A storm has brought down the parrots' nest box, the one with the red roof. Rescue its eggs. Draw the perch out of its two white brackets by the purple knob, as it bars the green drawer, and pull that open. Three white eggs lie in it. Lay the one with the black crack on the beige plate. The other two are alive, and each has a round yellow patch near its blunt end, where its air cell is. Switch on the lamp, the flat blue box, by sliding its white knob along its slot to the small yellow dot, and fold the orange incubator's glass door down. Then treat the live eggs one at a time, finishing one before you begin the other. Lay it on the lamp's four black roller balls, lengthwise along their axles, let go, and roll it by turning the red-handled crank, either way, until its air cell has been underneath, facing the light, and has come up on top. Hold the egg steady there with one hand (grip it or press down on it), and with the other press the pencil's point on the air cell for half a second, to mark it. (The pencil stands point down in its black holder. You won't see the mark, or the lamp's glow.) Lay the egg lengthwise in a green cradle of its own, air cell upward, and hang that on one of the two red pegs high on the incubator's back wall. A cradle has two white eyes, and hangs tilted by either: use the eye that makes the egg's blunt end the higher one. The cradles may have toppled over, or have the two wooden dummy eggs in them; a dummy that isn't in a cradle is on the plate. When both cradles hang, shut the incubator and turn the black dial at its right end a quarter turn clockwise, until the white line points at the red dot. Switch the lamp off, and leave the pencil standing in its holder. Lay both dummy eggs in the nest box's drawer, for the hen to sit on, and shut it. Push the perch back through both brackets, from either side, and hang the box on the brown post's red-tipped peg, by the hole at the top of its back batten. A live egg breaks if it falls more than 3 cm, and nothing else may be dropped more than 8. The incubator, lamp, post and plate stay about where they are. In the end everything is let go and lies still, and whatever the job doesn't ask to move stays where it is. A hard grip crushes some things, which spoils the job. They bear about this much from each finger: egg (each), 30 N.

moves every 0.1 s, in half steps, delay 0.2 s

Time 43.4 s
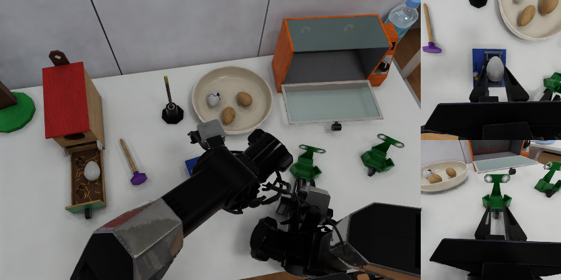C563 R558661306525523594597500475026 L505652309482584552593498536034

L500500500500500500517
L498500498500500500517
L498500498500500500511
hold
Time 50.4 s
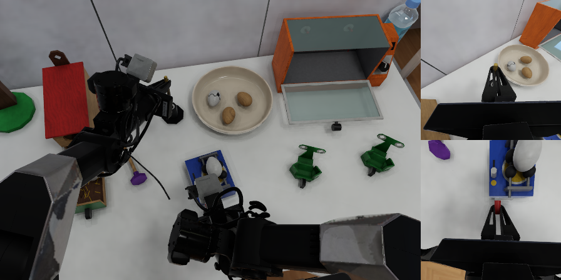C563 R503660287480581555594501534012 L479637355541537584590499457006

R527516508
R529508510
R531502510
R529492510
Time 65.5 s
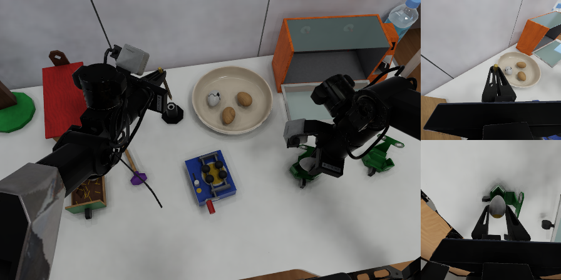C563 R559656312481598498525507597033 L478626352541533585590500457006

R501524494 L501520504
R500522498 L502530502
R501522496 L500536502
R501516496 L500532500
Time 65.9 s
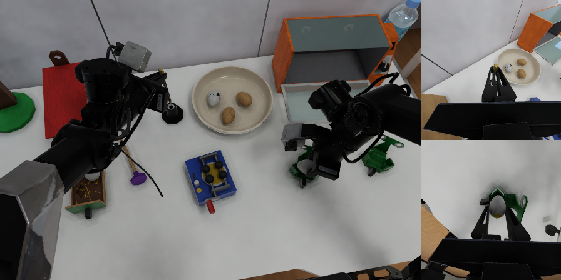C563 R559661312481598498525507597033 L478628352540538583590499457006

R499508496 L500526500
R498504498 L500522500
L500524500
L500526500
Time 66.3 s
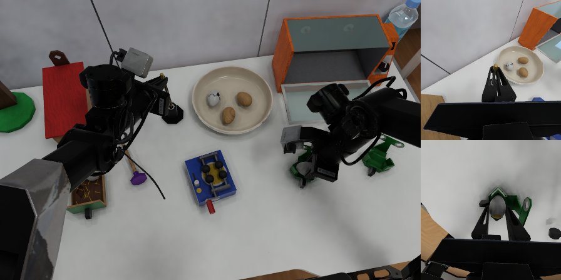C563 R559663312481598498525507597033 L478632352540538583590499457006

L500526500
L500522500
R500502500500500500514 L500516500
R500500500500500500511 L500510500
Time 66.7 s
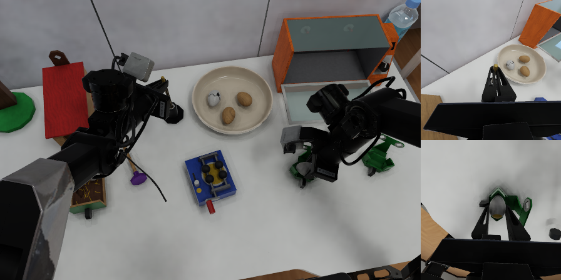C563 R559663312481598497525508597033 L478634352540538583590499457006

R500500500500500500506 L500508500
L500506500
L500506500
L500504500
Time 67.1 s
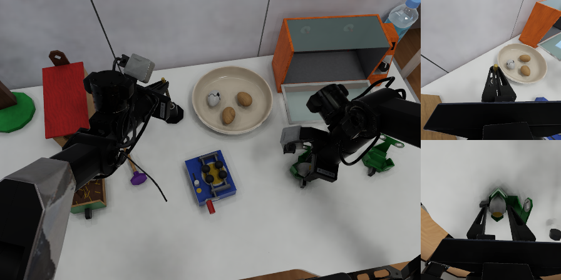C563 R559663312481598497525508597044 L478635352540539583590499457006

L500502500500500502525
L500502500500500502525
L500500500500500500515
hold
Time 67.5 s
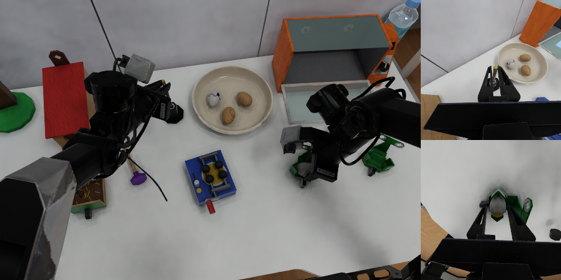C563 R559663312481598497525508597044 L478636352540539583590499457029

hold
hold
hold
hold
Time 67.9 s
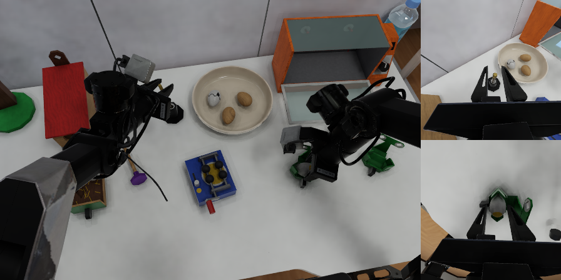C563 R559663312481598497525508597044 L478636352540539583590499457030

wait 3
R500464500 L483486472
R498430500 L469472442
R494430501515520507494 L439484420492484500518
R493446496528538512494 L414500411487466501518
R494472480532546513488 L405522405481458502510
R493490474532550515490 L407532405479456504500
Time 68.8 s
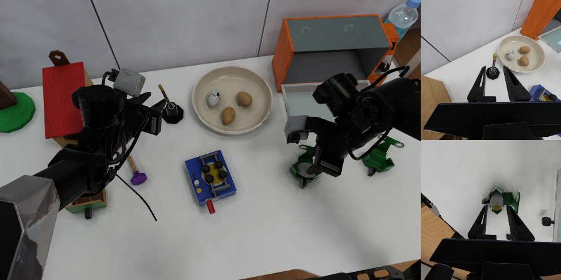C563 R559653312479598504536504593040 L471637342534545583593498463042

R494502472532550515494 L407534407479456504500
R494506472532550515500 L409536406477458501500
R492510470534550515500 L410536410477458501500
R490512469534550515500 L414534415479458504500
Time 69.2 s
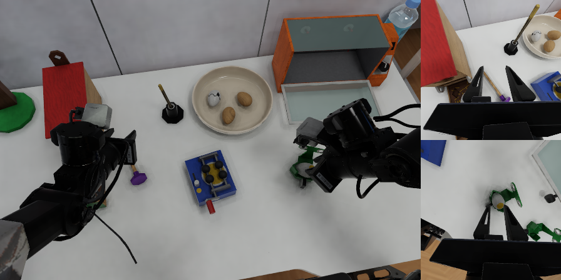C563 R558651310478591535570490571029 L453646324507559581600497494048

R490516467530548514500 L432528433485468503500
R488518469530546512500 L447522448489476502500
R488522471530546512500 L469510471494486501500
R486526470529546510500 L488500489
